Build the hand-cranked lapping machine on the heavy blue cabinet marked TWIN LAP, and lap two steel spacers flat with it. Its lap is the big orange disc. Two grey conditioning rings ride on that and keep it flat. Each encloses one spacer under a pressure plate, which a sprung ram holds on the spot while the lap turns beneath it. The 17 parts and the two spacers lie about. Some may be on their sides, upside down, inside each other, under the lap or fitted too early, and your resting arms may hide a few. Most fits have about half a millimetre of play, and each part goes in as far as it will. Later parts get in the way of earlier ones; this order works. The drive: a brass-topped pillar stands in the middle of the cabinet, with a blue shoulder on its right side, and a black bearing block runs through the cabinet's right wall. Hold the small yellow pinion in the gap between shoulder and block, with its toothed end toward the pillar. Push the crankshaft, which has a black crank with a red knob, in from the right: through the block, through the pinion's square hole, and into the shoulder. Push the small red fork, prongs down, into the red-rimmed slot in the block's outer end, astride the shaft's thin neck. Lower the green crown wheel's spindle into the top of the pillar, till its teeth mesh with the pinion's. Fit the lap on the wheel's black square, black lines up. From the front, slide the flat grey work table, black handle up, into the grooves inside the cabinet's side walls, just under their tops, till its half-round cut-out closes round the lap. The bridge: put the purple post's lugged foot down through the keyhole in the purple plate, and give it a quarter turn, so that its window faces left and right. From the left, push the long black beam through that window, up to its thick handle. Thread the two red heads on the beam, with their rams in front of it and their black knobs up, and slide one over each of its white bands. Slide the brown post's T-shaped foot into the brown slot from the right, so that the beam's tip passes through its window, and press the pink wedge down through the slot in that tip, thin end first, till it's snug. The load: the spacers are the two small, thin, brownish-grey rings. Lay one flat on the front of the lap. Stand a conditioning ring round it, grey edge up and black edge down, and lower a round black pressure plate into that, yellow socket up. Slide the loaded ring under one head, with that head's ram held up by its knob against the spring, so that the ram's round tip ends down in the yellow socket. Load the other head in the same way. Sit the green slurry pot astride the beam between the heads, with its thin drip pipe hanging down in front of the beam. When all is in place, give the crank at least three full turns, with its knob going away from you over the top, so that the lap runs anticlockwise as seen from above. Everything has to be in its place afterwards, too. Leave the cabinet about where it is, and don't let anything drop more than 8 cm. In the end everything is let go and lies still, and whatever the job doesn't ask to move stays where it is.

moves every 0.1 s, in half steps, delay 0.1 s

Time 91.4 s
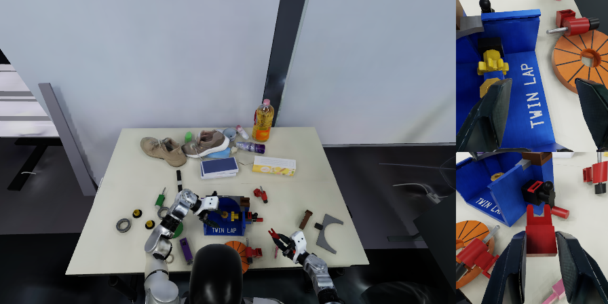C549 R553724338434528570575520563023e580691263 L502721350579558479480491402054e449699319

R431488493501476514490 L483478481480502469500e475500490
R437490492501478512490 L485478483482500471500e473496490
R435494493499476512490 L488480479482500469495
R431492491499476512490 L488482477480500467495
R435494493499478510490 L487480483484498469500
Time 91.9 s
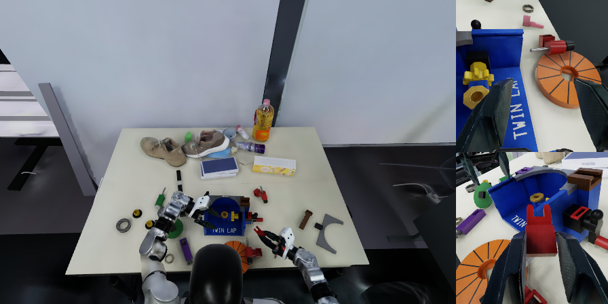C549 R538718338420516558560525577023e579696267 L499717347588538472477483404051e445700316

R435496491501476510490e489534521 L485474485488496469500
R429494493501474512490e486540529 L483472483488494467500e472510478
R437494494501478510490 L485474483488496469500e470506480
R437496492501476508490 L487474483490494467500
R435494493501476508490 L489478481490492467500
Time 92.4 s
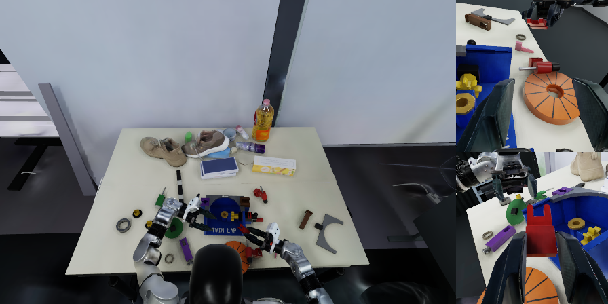C549 R523713337409503542541527587023e576703273 L496713344595516473476479405049e441704312

R437494494501478508490 L485478483490492469500
R449502494498482506490 L485472487494490470500
R460504495498486504490 L487474489494490472500
R468504496500488504490 L487478489496490474500
R474504498500490502490 L487480493496492478500
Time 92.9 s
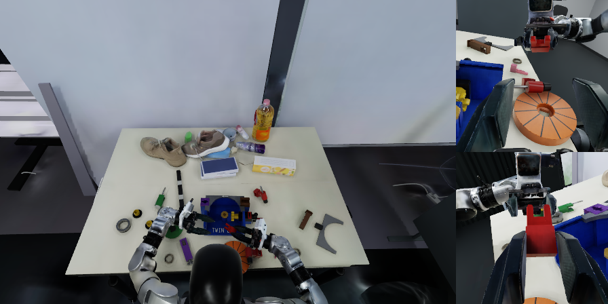C549 R511709337404494528525526593023e573707280 L494710340598495479478477405049e437708306

R480506499498492500490 L490484495497494484500e483498485
R484506499498494498490 L490484495497492484500e481496483
R484508499498496498490 L489486491497492482500
R482506497500494500490 L489484489496490478500
R486506499 L489488493497492482500
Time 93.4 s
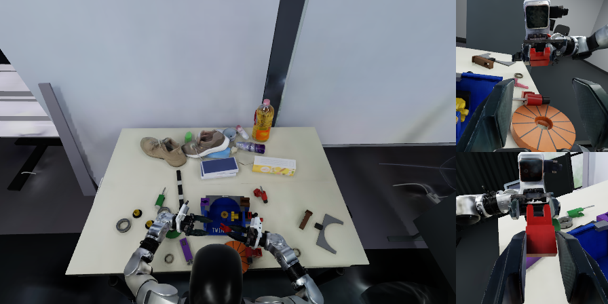C549 R506708336403491522519526595023e571709283 L492708339597484484481478404049e435709303

R492508501 L490484495497492484500
R498510500 L490486495497492486500
R498510498 L492490495497494490500
R498508498 L494492498500496494500
R498508498 L494496500
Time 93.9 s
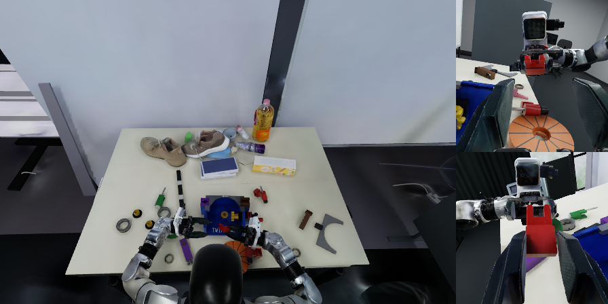C549 R505708336403490521518526595023e570709284 L491706337596476489484478404049e434711299

R498508498 L494498500
R498508498 L494498500
R498510500 L494498500
R498508500 L494498500
R500506500 L494498500
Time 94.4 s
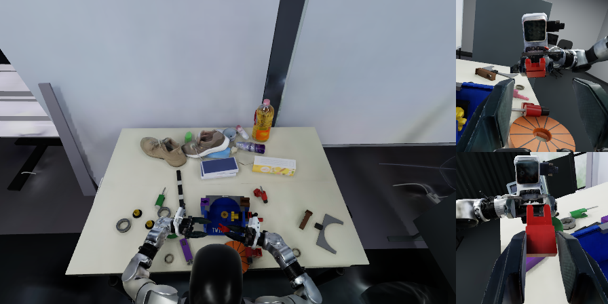C549 R505708336403491521518526595023e570709284 L491706337596476489484479404049e434711299

L494498500
L494498500
L494498500
hold
hold
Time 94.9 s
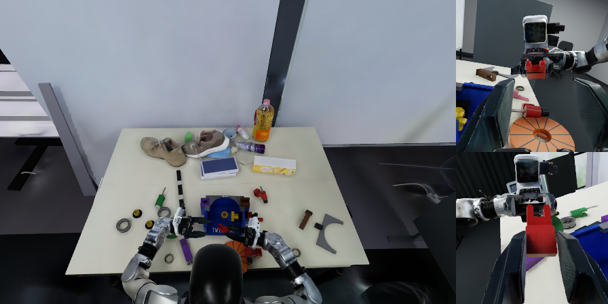C549 R505708336403491520518526595023e570709284 L491706338596475490484478404049e433711299

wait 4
L506502500498502500500
L512504499498502502500
L524506500496504506500
L536506501497506508500
L530506500499506508500
L528506498499506508500
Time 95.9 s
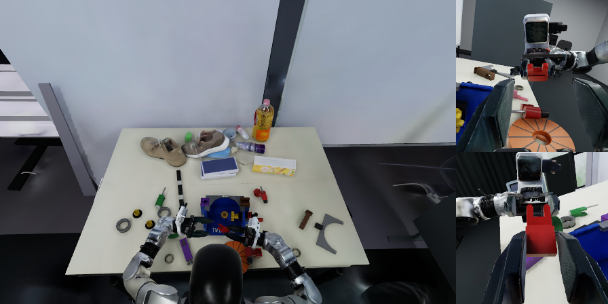C549 R505709336403492521518526595023e570709284 L494706338596476489483476404049e434711300

L528506498498504506500
L530502498498504506500
L522504496
L518502497
L520500497
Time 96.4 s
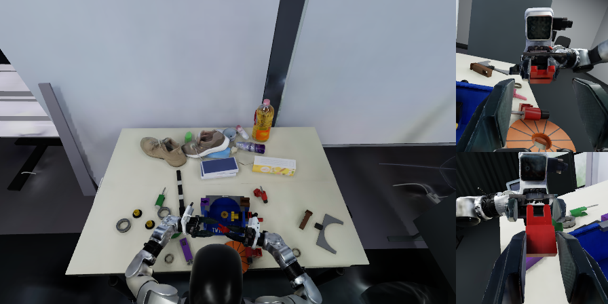C549 R505709336403492521518526595023e570709284 L498706338597479488482474405049e436711302

L522498496
L518498497
L516498497
L516498497
L514500495
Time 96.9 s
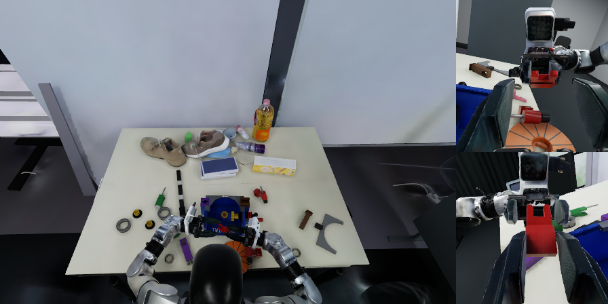C549 R505709336403492521518526595023e570709284 L500706338597479488483473405049e436712302

L510500495
L508500497502502502460
L506502498502502502460
L506502498502502502465
L506502498502502500480
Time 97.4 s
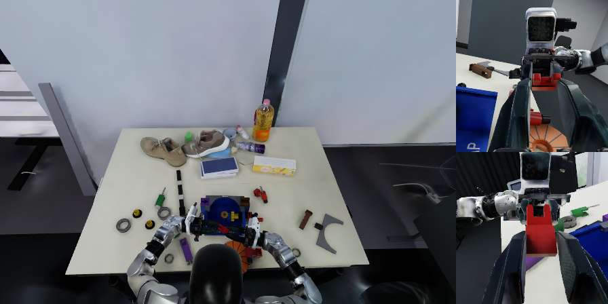C549 R505709336402491520517526595023e570709284 L501706338597479488483474405022e437712303

L506502498502502500480
L506500498502502500480
L504500496
L504502496
L506500498
L506500498
L504500496
L504500496
L504500498
L506500498
L506502496
L504500496
L504500496
L506500496
L506500496
L506500496
L504500496
R500500500500500500520 L504502496
R500500500500500500520 L504502496
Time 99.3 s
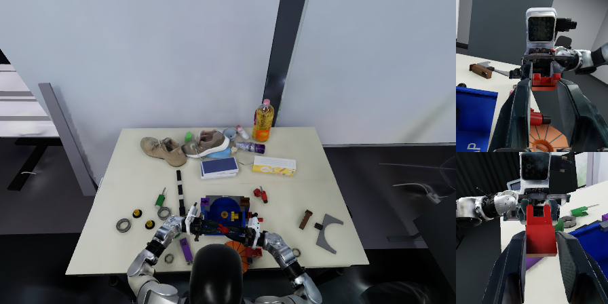C549 R505709336402492521518526595024e570709284 L501706338597479488483474405022e437712303

R500500498500500500516 L504500496
R498498496 L504502500
R498498496 L504502500
R498498496
R498496496
R498496496
R500498496
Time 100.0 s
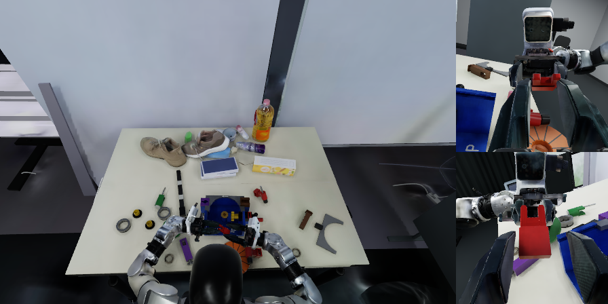C549 R505709337403492522519527594042e570709284 L502706337597479487482474405022e437712303

hold
hold
R508498495
R516500493
R528500494
R534498494
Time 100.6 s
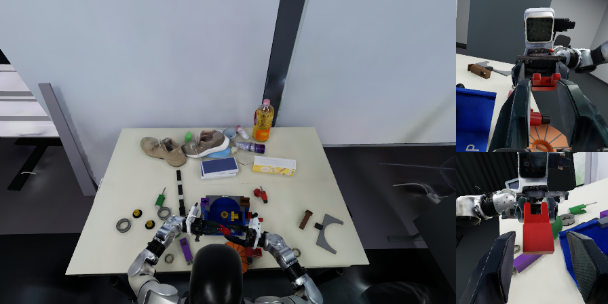C549 R506710336403493521518527595042e571709283 L502706337597480487482474405022e437712303

R536498495
R530496496
R520494499
R518496499
R518496499
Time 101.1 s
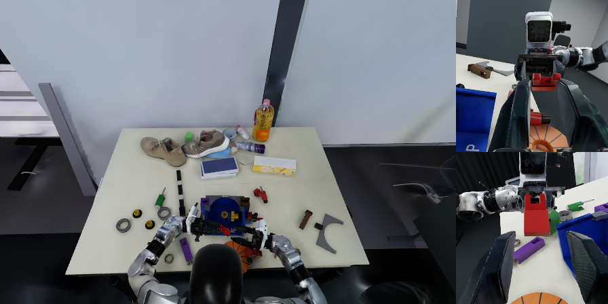C549 R512710335402493521518526595042e573707281 L502706337597480487482474405022e437712303

R520498499
R520496499
R518496499
R514496499
R508496501
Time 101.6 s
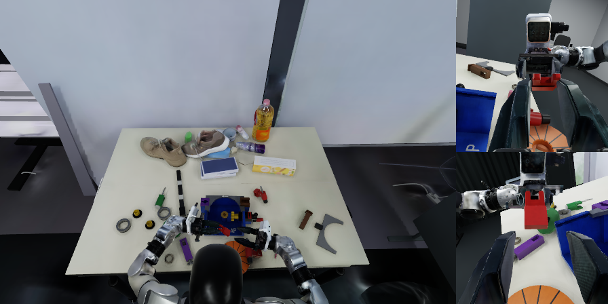C549 R515710334402493521518526595042e574707279 L502706337597480487482474405022e437712303

R504496502
R504496502
R504496502
R504496502
R504496502
R502496502
R502496502
R502496500
R502496500
R502496500
hold
L500494502500500498490
L498490504500498494490
L499478508499494486490
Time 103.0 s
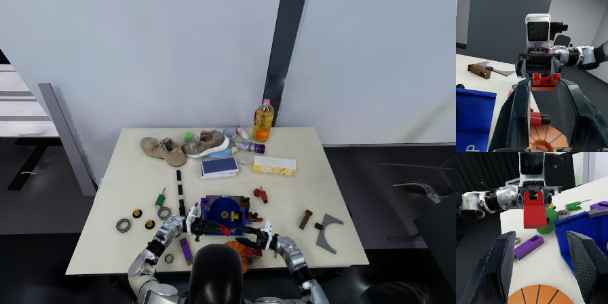C549 R516710334403492521519526595042e574706279 L502706337597479487482475405022e437712303

L497468512500490478490
R500498500504500500500 L495456516500486470490
R500496502508502497500 L493450519499484464490
R500494502516504493500 L491444519501482462490
R498494502523506488500 L491442521501482460490
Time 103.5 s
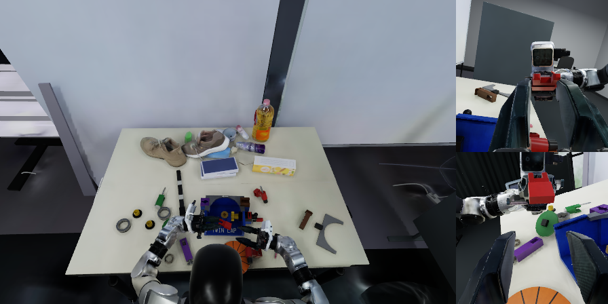C549 R516709334403491522519524595042e574706279 L502699340593463495486478404022e440715302

R498490504533510484500 L491450517502484466490
R498486504537510481500 L493456515500486470490
R498484504541512479500 L493470511501490480490
R496484504543512479500 L494478506499494484490
R496484504543512479500 L496488502499496490490
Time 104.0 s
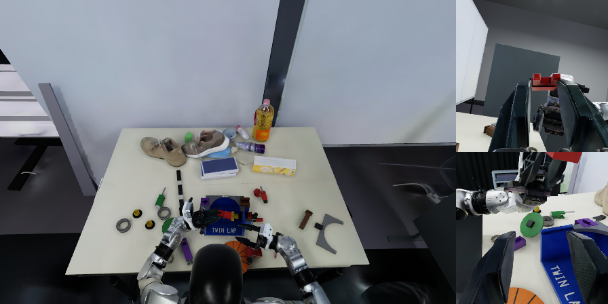C549 R516706335404496527527498596042e575705277 L501690344583444503491482402022e443718301

R498482504543512479500 L496494500498498494490
R498482504543512479500
R498484504543512479500
R498484504543512479495
R498484504541512479495
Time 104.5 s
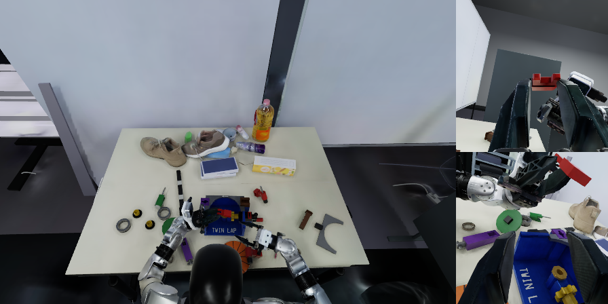C549 R515702335406501535532465588041e575705275 L501688344581441504492482402022e444718301

R498484506541512479495
R498482506543512481500
R500484506543512481500
R500484504543512479500
R498484504541512479500
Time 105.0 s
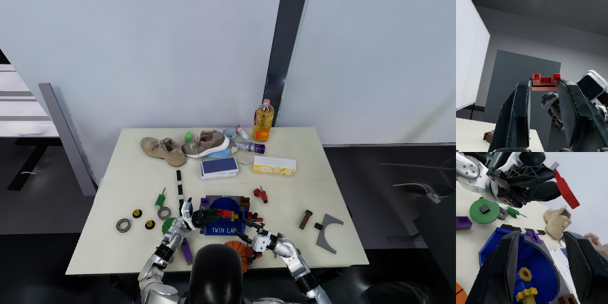C549 R515698337410502543532436570036e576704274 L501688344581441505492481402022e444718301

R498484504541512479500
R498484504541512481495e496512496
R500484506543514481495e494512496
R500490504529510486500
R500492504527508486500
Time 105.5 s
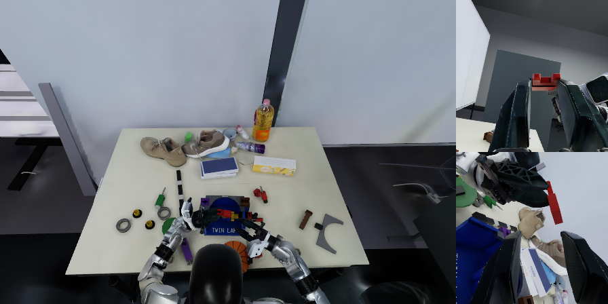C549 R515695337413500550528417548032e575705274 L501688344581441505492481402022e444718301

R500488504529510486500
R500492504525508488500
R500492504523508488500
R500492506523508488500
R500492504521508490500
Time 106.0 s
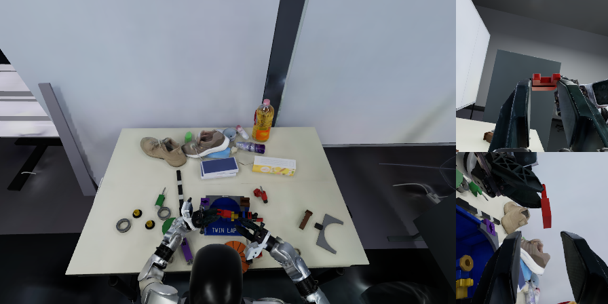C549 R515692338416498555521406528032e575705273 L501688344581441505492481402022e444718301

R500494504518506493500
R502498504510504495500
hold
hold
hold
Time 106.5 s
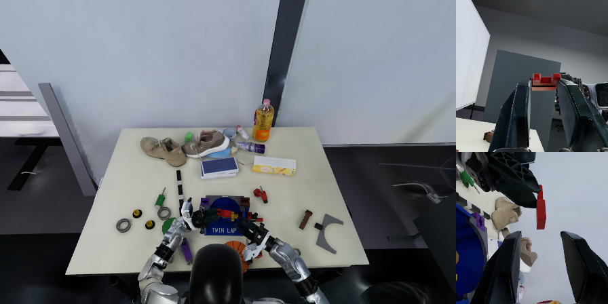C549 R515691338418496557517403519032e575706273 L501688344581441505492481402022e444718301

hold
R497502508
R491502515
R482502523500502502500
R480506526
